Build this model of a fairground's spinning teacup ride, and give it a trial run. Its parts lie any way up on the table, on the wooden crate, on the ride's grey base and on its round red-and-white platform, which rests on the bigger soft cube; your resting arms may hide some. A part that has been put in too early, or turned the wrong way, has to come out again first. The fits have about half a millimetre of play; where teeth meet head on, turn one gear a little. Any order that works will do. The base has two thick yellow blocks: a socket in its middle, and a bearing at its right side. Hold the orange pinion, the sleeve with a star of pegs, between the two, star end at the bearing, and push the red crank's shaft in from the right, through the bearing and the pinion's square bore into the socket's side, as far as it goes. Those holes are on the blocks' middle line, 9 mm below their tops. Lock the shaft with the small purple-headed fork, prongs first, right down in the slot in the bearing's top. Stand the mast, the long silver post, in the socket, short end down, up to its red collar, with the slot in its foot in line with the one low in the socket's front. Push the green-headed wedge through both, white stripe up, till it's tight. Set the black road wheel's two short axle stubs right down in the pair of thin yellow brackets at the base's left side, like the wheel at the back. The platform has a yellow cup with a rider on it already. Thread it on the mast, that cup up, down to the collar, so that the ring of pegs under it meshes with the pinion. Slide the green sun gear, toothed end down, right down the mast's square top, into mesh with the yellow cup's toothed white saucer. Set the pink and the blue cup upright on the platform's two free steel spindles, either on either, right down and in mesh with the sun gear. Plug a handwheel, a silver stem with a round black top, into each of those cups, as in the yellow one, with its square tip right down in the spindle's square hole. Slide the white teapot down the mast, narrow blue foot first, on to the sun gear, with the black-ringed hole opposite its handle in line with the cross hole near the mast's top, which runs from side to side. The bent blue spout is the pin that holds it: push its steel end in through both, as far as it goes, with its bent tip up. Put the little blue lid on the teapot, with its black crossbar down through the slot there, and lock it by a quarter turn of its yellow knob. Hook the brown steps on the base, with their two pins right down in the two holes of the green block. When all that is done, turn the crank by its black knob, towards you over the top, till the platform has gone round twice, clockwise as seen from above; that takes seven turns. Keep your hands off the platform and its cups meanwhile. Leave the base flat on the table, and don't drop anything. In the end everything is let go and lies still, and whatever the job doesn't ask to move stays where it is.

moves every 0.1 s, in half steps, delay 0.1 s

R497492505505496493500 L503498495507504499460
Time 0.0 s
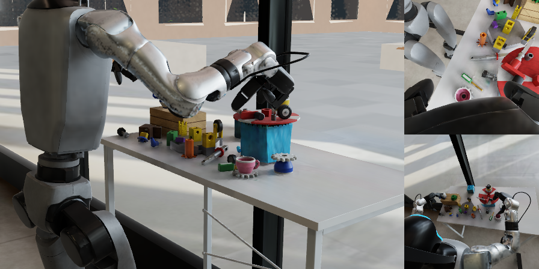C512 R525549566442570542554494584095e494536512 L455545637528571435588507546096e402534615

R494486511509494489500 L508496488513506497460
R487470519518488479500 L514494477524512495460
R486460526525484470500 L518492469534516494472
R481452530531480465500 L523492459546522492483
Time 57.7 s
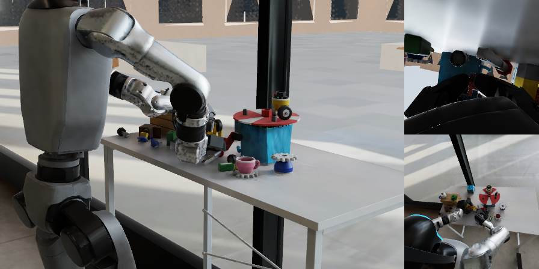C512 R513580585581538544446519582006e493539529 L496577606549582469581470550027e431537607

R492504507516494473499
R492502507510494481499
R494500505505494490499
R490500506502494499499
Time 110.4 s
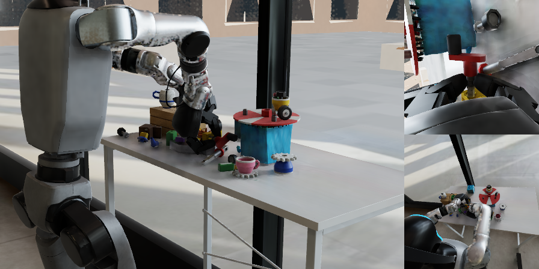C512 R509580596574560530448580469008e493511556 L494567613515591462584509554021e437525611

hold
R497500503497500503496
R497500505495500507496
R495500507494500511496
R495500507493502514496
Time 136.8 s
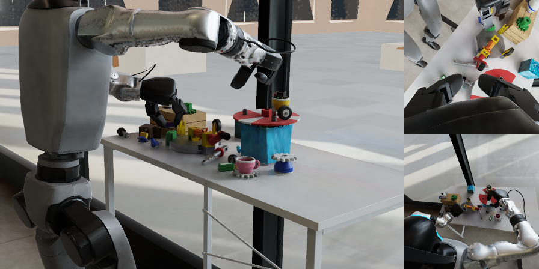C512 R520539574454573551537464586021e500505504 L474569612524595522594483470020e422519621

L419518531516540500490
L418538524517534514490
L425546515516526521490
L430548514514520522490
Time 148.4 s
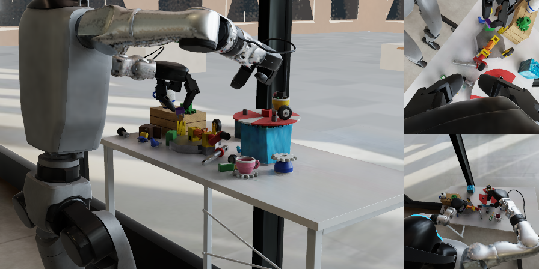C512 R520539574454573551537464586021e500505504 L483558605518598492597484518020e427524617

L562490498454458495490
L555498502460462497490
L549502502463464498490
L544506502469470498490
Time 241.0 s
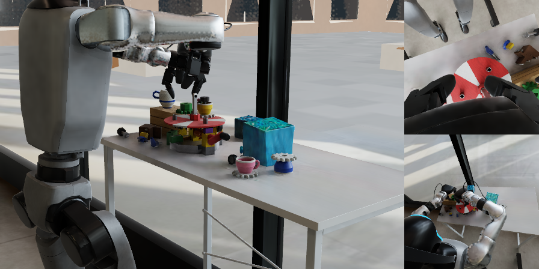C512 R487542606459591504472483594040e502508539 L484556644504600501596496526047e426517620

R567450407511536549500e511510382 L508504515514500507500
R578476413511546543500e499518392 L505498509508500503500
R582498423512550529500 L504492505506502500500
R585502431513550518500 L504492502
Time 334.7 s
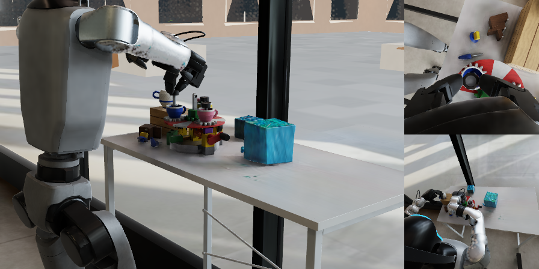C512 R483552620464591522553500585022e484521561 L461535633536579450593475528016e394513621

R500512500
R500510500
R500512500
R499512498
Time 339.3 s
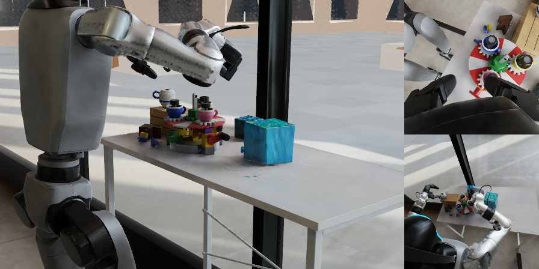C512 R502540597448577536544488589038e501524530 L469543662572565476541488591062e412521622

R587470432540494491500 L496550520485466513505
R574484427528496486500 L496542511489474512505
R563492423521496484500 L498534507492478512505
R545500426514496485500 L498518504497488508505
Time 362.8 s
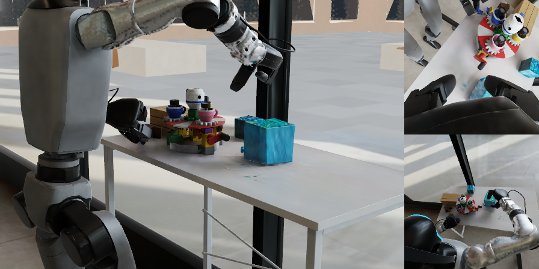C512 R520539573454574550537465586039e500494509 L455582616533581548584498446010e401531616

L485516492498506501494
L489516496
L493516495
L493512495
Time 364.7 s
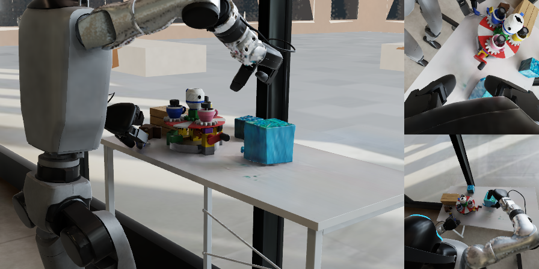C512 R520539573454574550537465586039e500494509 L453585615534582547582499444022e400532615

L502498499500500500507
L503498500500500500506
L502498499500500500506
L503498500500500500506
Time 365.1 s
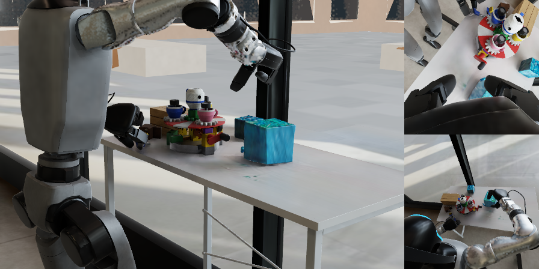C512 R520539573454574550537465586039e500494509 L453585615533582547582499443024e400532615

L503498500500500500505
L501498502500500500505
L501500502500500500505
L501500502500500500505
L501500502499500498505
L500500500499500498505
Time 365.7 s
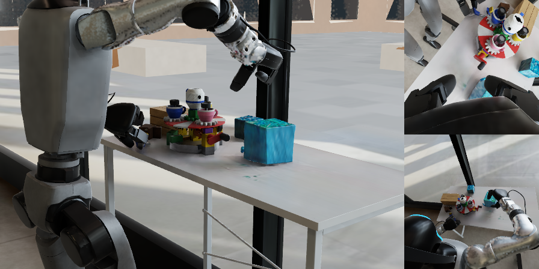C512 R520539573454574550537465586039e500494509 L453584615534582547582499443025e400532615

L500500500500500500505
L497502500500500500505
L499502498500500500505
L499494498488498508500
L499488496478496517500
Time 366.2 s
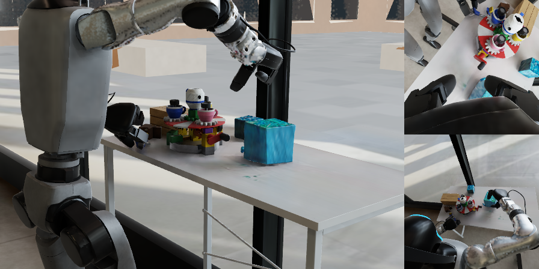C512 R520539573454574550537465586039e500494509 L453584615534582546582499443025e400531616

L499482493458492528500
L499480490447490533500
L499480490435488541500
L499482487429488543500
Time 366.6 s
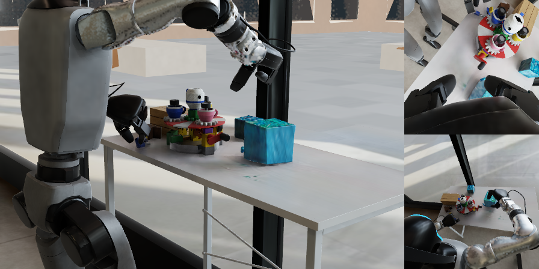C512 R520539573454574550537465586039e500494509 L453581616517594528585500447025e400525619

L499484487429488543500
L498486491431486542500
L499488496441488536500
L502488496448490529500
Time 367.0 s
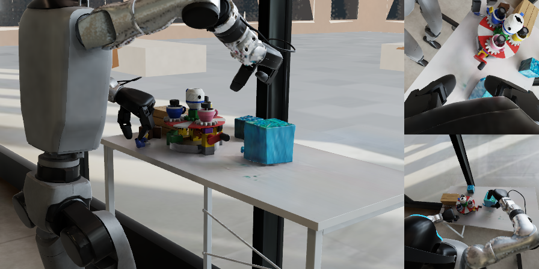C512 R520539573454574550537465586039e500494509 L453578614488598486589504454025e405520622

L504490499463492519500
L507490502474492512500
L508490503486494505500
L508490503494496500500
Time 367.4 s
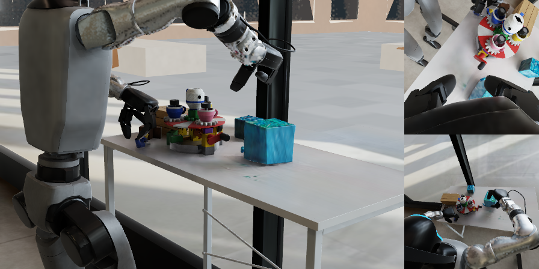C512 R520539573454574550537465586039e500494509 L453577614479593469590506456025e408520622

L510490505
L510490505
L508492506
L508492506
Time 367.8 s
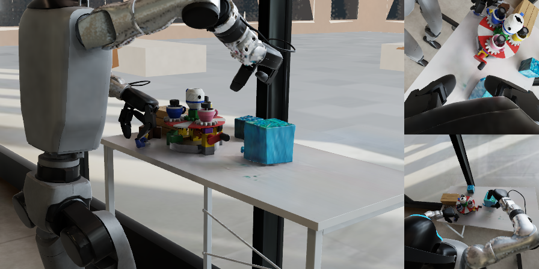C512 R520539573454574550537465586039e500494509 L453577614478592468590506456025e408520622

L507492505
L505494503
L503498503
hold
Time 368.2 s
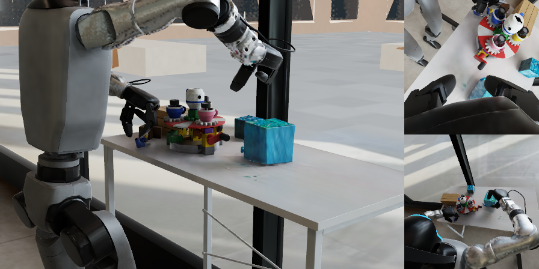C512 R520539573454574550537465586039e500494509 L454576614480592468590505457025e408520622

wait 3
L501506502
L504514505
L504522505
L500524506
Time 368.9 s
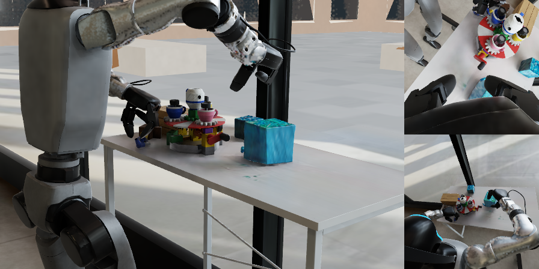C512 R520539573454574550537465586039e500494509 L455577615481593468590504458025e409521622

L495520504
L494520502
L496520501
L496520501
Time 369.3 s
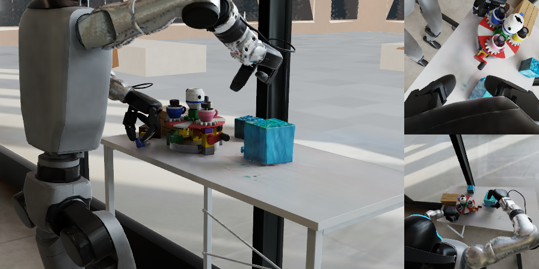C512 R520539573454574550537465586039e500494509 L456580616481593468590504458025e411523621

L494520502
L493520501
L492516499
L492512499
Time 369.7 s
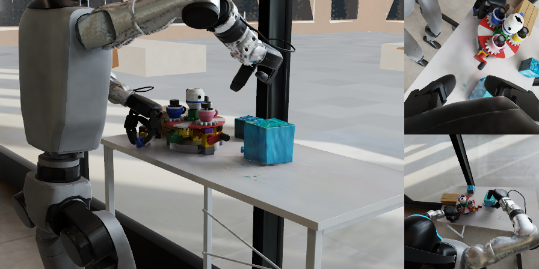C512 R520539573454574550537465586039e500494509 L456582617481593468591504458025e413524621

L492508497498502504472
L492508497498502504472
L492506497500502503482
L493506495500500503491
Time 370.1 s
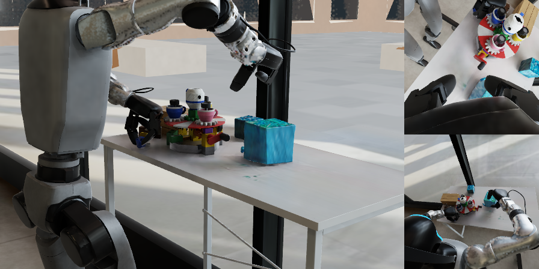C512 R520539573454574550537465586039e500494509 L456582617481593468590504457013e413524621

L493506495500500503491
L493506498500500503491
L494506500
L494504500
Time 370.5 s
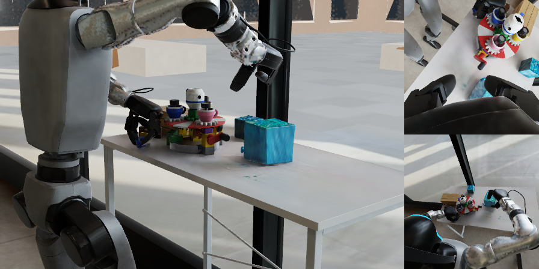C512 R520539573454574550537465586039e500494509 L456582617481593468590504457013e413524621

L496504498
L496502498
hold
hold
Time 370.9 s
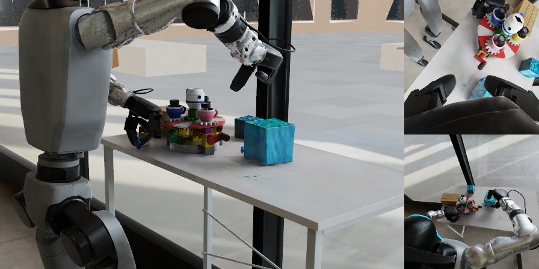C512 R520539573454574550537465586039e500494509 L455583616480592467590504457013e413525621

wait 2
L500500500500500500517
L501500502500500500517
L501500502500500500514
L504498502500500497509
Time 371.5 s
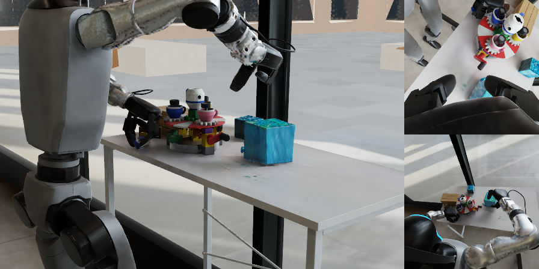C512 R520539573454574550537465586039e500494509 L454584617478592468590507457017e413525621

L509494498499500496507
L507494499499500496506
L507494499500500497505
L506496500500500497505
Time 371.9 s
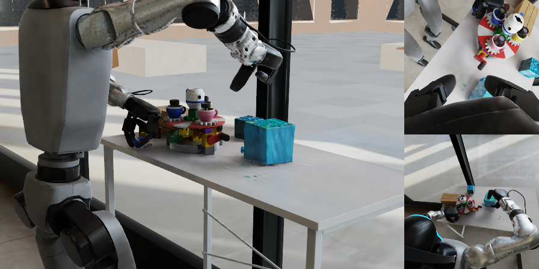C512 R520539573454574550537465586039e500494509 L455583616479592468590505457019e413525621

L504498502500500497505
L503498503500500500505
L501498502500500500505
L500500500500500500505
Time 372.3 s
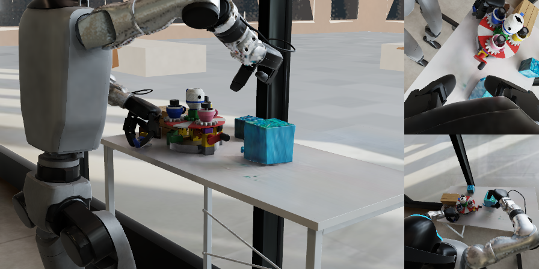C512 R520539573454574550537465586039e500494509 L455583617480592467590505457019e413525621

L500500500500500500505
L500500500500500500505
L500500500500500500505
L498500501503508497505
L496502501505516493505
L494504502508522491505
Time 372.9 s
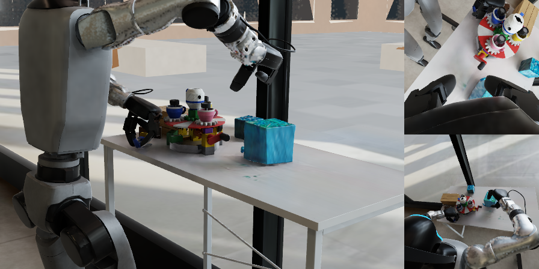C512 R520539573454574550537465586039e500494509 L455583617480593468589504455019e413525621

L493504501509524492505
L493504501509526492505
L492504499508526493505
L492504499505518496505
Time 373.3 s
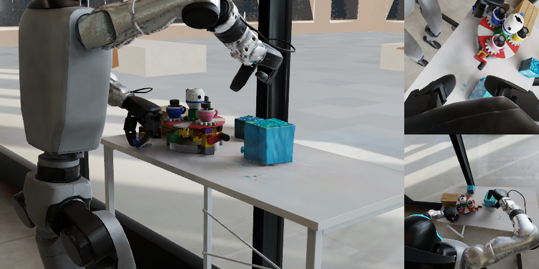C512 R520539573454574550537465586039e500494509 L455583618483596476582500442019e414524621

L494504500502508499505
L496504498500502500505
L497502500501502502505
L497502500501502502505
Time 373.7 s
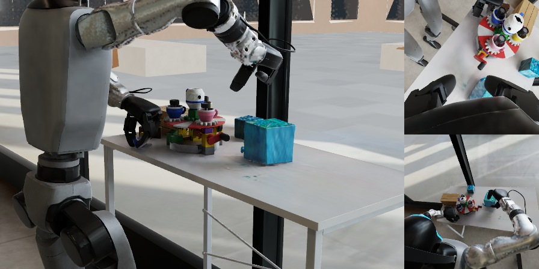C512 R520539573454574550537465586039e500494509 L455584618483596477580500440019e415524621

L496502501501500502505
L497502500500500500505
L498500501500500500505
L500502500
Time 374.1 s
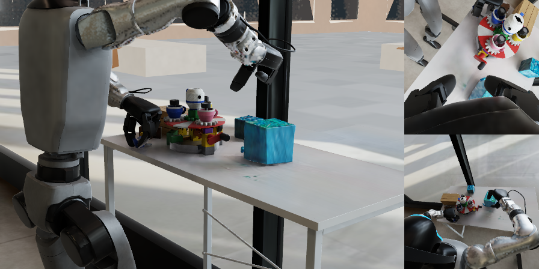C512 R520539573454574550537465586039e500494509 L454584618483596478579500439019e415524621

L500502500500500500478
L500500500500500500478
L500500500500500500486
L500500500500500500490
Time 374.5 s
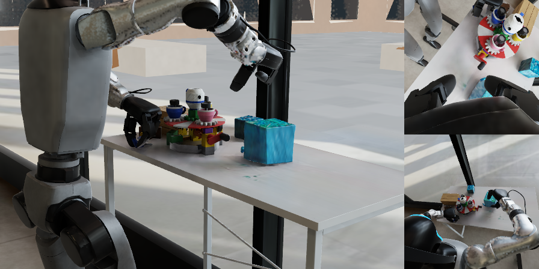C512 R520539573454574550537465586039e500494509 L454584618483596478579500439014e415524620

L500500500500500500490
L500500500500500500490
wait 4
L500500500495500504490
L500500500492502507490
L500500500489502509490
L499500498488502511490
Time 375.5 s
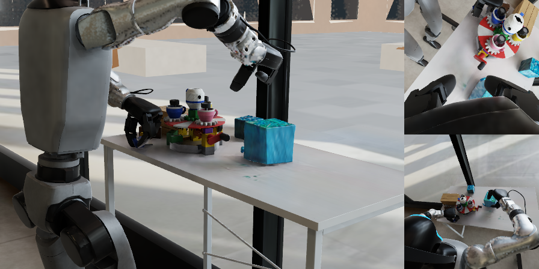C512 R520539573454574550537465586039e500494509 L455584618480595476579500438014e417525620

L499500498488500511490
L497500500488500511490
L497498500491500508490
L496500501495500504490
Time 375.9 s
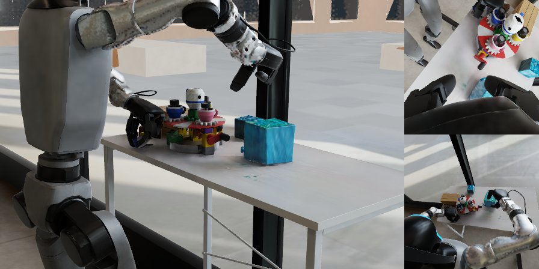C512 R520539573454574550537465586039e500494509 L455584618475592470578501437014e421526619

hold
hold
hold
hold
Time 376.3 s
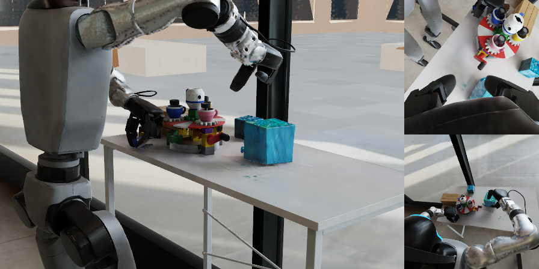C512 R520539573454574550537465586039e500494509 L454584618474591469578501438014e421526619

hold
L497494497
L496488495
L495478491
L497474487
L499452487495496494490
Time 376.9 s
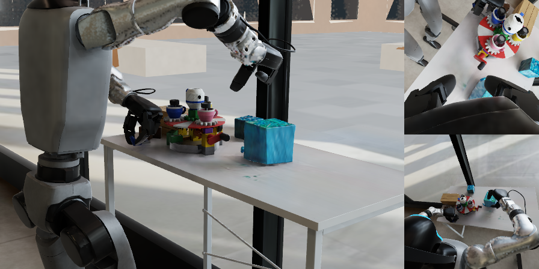C512 R520539573454574550537465586039e500494509 L452581618473591470578502438014e417523620

L502434487489492491490
L519408489484486482491
L538394488482484476491
L555392487483482475491
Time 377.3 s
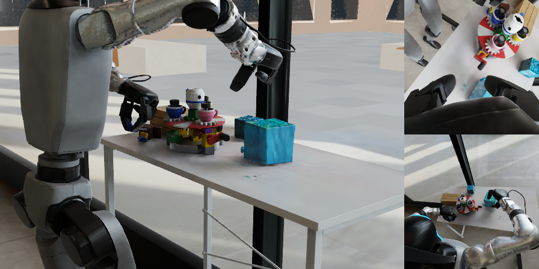C512 R520539573454574550537465586039e500494509 L452571617479591464581496442014e411518623

L560400487487482476491
L562412483490482479491
L561420484491484481491
L562426483491482484491
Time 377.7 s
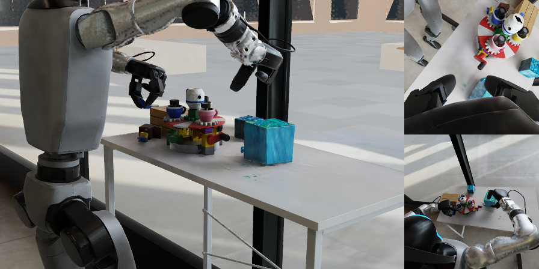C512 R520539573454574550537465586039e500494509 L461557614493590456585483451013e409513624

L563426484491482487491
L574422475489478491491
L582418466489474494491
L587424451487470503491
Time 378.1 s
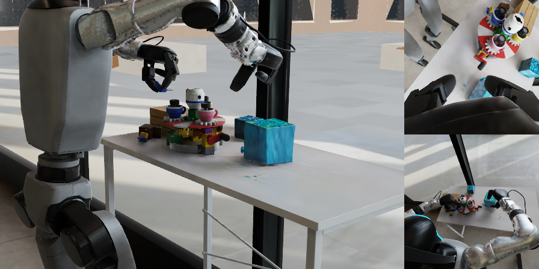C512 R520539573454574550537465586039e500494509 L473544609504587451590475463013e413510624

L586432443488468511491
L578450434490464522491
L570466434495458531491
L555488438502452536491
